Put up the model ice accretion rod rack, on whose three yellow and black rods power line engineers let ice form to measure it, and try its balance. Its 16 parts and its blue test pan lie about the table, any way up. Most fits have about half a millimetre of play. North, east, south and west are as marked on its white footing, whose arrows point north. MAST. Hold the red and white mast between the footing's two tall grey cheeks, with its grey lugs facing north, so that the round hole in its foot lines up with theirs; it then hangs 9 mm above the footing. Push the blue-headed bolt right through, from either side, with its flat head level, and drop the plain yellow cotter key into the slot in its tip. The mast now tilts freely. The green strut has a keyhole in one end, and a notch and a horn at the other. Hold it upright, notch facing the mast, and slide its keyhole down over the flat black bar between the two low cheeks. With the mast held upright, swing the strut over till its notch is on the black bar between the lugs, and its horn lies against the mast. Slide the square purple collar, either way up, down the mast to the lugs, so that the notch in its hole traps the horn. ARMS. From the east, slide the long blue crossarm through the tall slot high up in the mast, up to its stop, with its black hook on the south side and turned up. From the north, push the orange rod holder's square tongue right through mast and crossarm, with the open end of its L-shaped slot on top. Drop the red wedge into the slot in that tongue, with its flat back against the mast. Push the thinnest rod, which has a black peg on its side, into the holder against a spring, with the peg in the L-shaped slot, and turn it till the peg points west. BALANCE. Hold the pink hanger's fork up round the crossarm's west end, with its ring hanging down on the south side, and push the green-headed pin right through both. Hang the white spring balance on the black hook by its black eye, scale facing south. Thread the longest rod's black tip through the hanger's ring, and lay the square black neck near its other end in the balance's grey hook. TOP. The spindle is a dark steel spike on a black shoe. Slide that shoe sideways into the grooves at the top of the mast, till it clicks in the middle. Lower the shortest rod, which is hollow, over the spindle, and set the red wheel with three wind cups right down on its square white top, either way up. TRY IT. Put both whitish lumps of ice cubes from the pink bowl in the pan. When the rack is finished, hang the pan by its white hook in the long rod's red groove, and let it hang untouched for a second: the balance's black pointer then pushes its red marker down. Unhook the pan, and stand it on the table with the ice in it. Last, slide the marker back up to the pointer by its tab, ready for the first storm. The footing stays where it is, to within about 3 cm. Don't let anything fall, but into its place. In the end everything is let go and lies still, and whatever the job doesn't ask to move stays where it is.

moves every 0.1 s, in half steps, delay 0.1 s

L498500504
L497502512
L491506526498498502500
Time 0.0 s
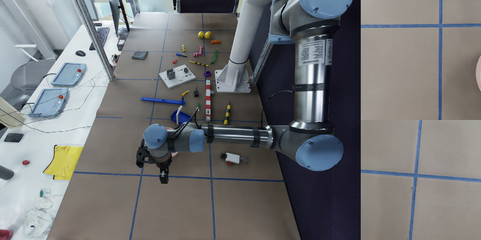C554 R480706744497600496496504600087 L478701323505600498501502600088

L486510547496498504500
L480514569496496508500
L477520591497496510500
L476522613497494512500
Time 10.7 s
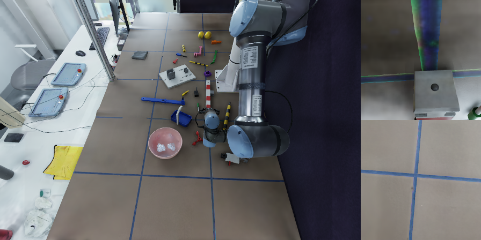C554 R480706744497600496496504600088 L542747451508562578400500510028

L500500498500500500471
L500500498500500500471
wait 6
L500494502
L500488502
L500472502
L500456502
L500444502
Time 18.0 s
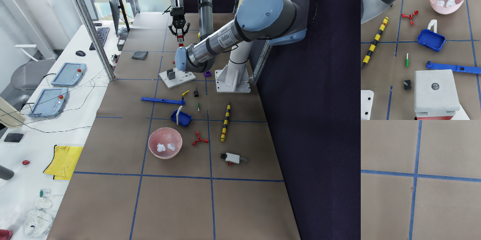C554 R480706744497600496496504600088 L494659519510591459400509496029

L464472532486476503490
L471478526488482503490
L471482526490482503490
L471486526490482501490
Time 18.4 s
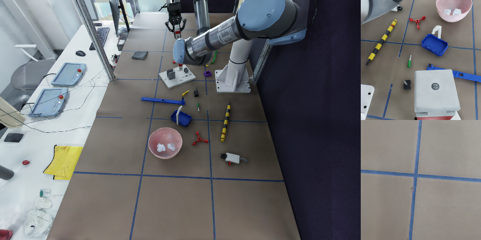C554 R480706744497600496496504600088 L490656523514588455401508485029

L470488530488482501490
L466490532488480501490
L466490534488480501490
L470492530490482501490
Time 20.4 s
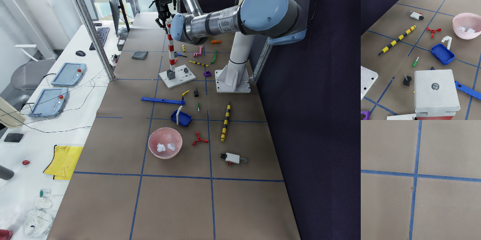C554 R480706744497600496496504600088 L477655536526580446409502459029

L493498510498496502490
L492498508
L492498508498496502490
L492498508
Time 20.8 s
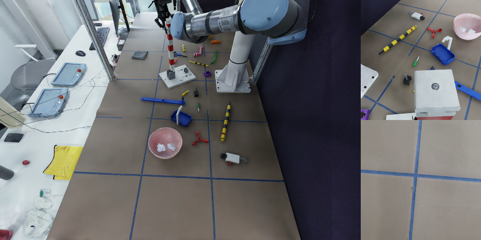C554 R480706744497600496496504600088 L476655537527580446410501457029

L492496508498496500490
L492496508
L494496508
L494498508498496500490
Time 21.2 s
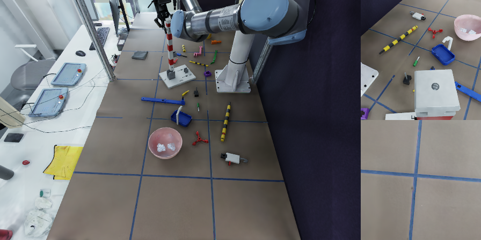C554 R480706744497600496496504600088 L475655537527579445410501456029

L494498508
L494498508
L494498506
L496496506
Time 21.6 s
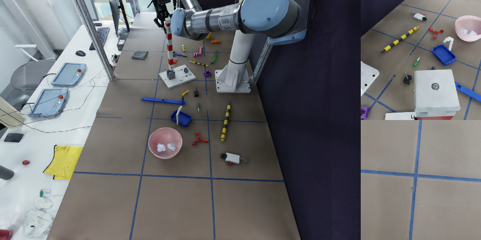C554 R480706744497600496496504600088 L474655538528579445411500455029

L496496504
L498496504
L498496502
L498496502
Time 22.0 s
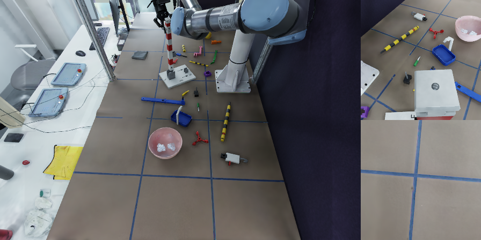C554 R480706744497600496496504600088 L474655538528579445411500455029

hold
hold
hold
hold
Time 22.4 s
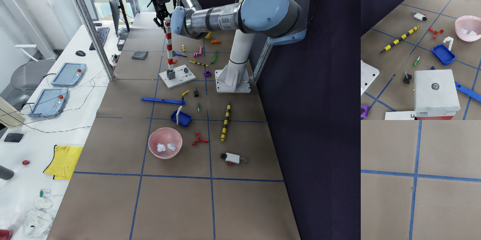C554 R480706744497600496496504600088 L474655539528579445411500455029

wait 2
L500504500
L500506500
L500508500
L500508500
L500510500498498500490
L500512500
L500512500
L502512500
L502510502
L502510502
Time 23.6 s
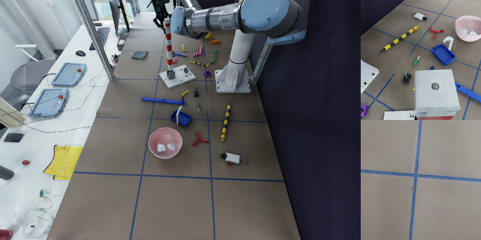C554 R480706744497600496496504600088 L473656539528579445411500454029

L502512502
L502512502
L504512502
L504512500
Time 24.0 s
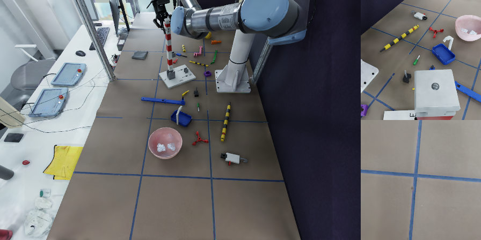C554 R480706744497600496496504600088 L473657539528579445411500454029

L504514500
L502514500
L502514500
L502514500
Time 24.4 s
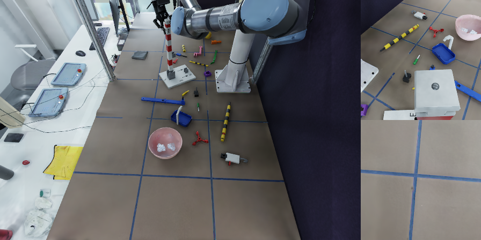C554 R480706744497600496496504600088 L473657539528579445411500454029

L502516498
L502514498
L504514498
L504514498
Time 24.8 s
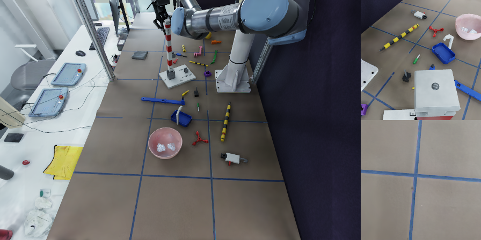C554 R480706744497600496496504600088 L473658539528579445411500454029

L504516498
L504516500
L502516500
L502514500
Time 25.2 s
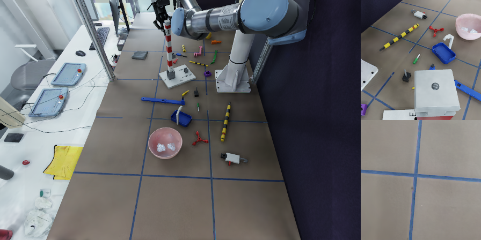C554 R480706744497600496496504600088 L473659539528579445411500454029

L502514500
L504514498
L504514498
L504514498
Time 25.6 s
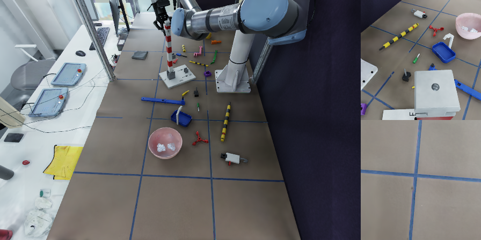C554 R480706744497600496496504600088 L473660539528579445411500454029

L504514500
L504514500
L504514500
L502516500
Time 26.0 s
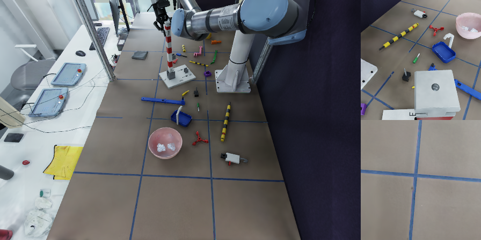C554 R480706744497600496496504600088 L473661539528579445411500454029

L502516500
L502514500
L504516498
L504514498
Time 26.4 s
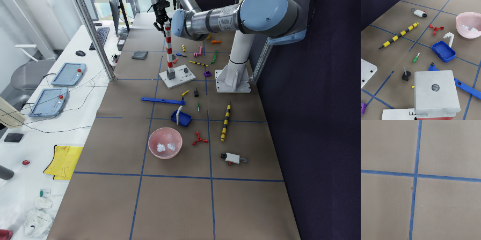C554 R480706744497600496496504600088 L473662539528579445411500454029

L504516498
L504514500
L504514500
L504514500
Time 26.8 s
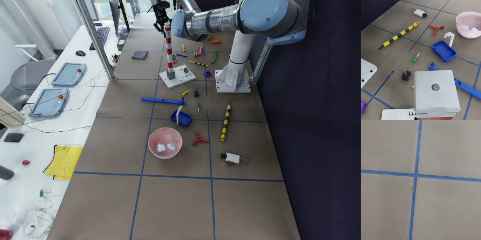C554 R480706744497600496496504600088 L473663539528579445411500454029

L504516500
L502514498
L502514498
L502514498
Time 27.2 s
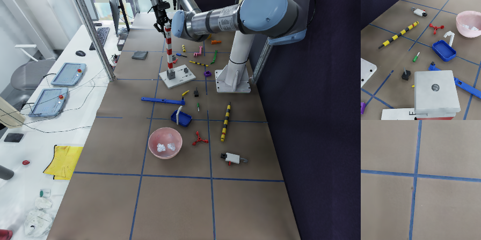C554 R480706744497600496496504600088 L473664539528579445411500454029

L504516498
L504516500
L504516500
L504516500
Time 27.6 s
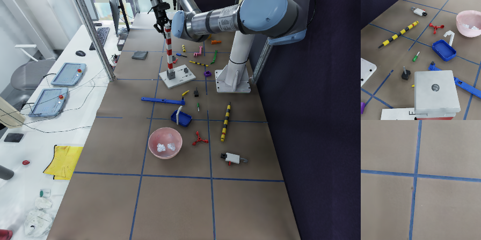C554 R480706744497600496496504600088 L473665539528579445411500454029

L504516498
L504514498
L504514498
L504514498
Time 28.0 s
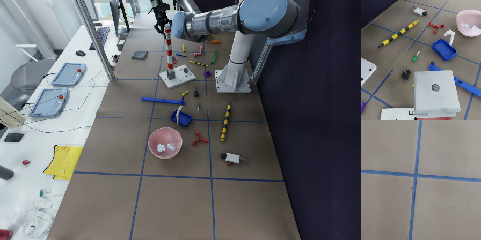C554 R480706744497600496496504600088 L473666539528579445411500454029

L504514500
L502514500
L502514500
L502516500
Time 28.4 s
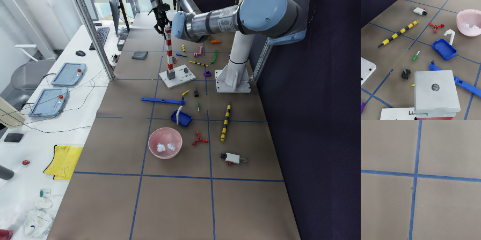C554 R480706744497600496496504600088 L473667539528579445411500454029

L504516498
L504516498
L504514498
L504514498
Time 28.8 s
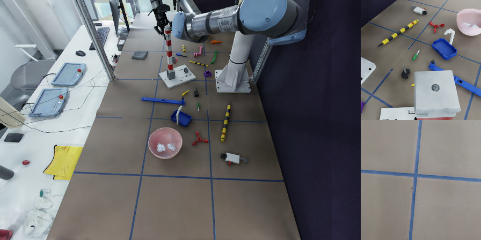C554 R480706744497600496496504600088 L473668539528579445411500454029

L504514500
L504514500
L504514500
L504516498
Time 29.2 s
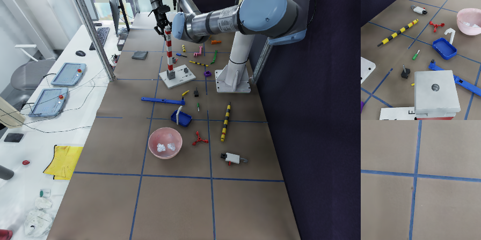C554 R480706744497600496496504600088 L473668539528579445411500454029

L504516498
L502514498
L502512498
L502512500
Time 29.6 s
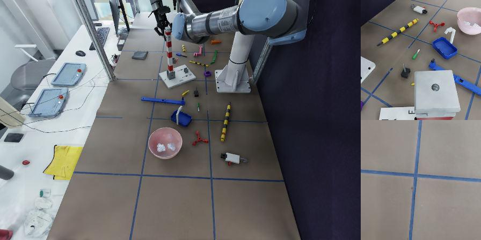C554 R480706744497600496496504600088 L473670539528579445411500454029

L502512500
L502512500
L502510498
L502510498
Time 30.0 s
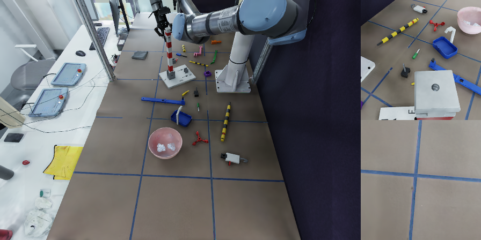C554 R480706744497600496496504600088 L473671539528579445411500454029

L502510498
L502510498
L502510500
L502510500
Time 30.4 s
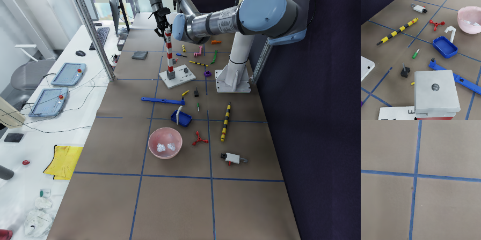C554 R480706744497600496496504600088 L473672539528579445411500454029

L502510500
L502510500
L502508498
L502506498
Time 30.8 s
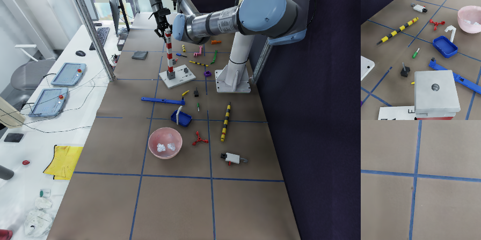C554 R480706744497600496496504600088 L473673539528579445411500454029

L502506498
L502504500
L502504500
hold
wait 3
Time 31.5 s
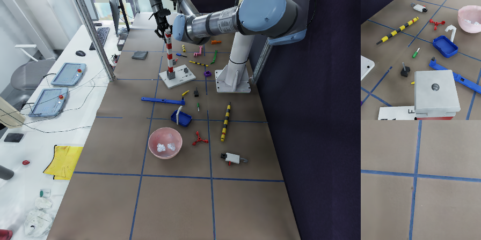C554 R480706744497600496496504600088 L473673539528578445411500454029

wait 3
R495502490
R484510465498504496500
R468520424494510492500
R449534372489516487500
R438550319487524479500
R434566267484530471500
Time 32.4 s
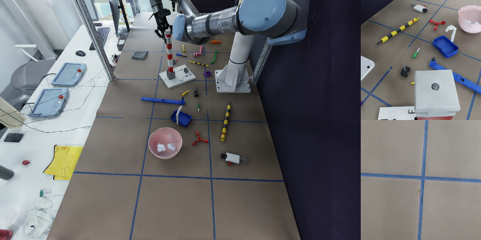C554 R477708736500600494500506600088 L473674539529578445411500454029

R450554304487526477500
R456564270486528471500
R468572239488532467500
R479558285490526470500
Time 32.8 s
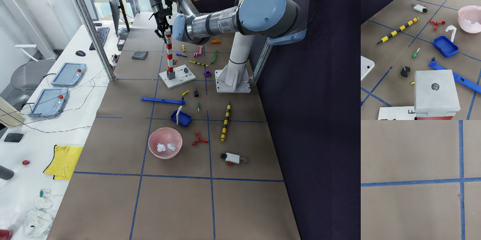C554 R470715711509599488512511599088 L473674539529578445411500454029

R491566248492530466500
R509572223494532460500
R512558275496526468500
R529562248496528462500
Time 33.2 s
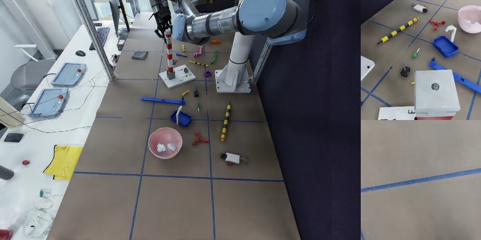C554 R468723681521596482526512596088 L473674539529578445411500454029

R546562239500528460500
R541548294500522468500
R553546285502522466500
R559542299502522468500
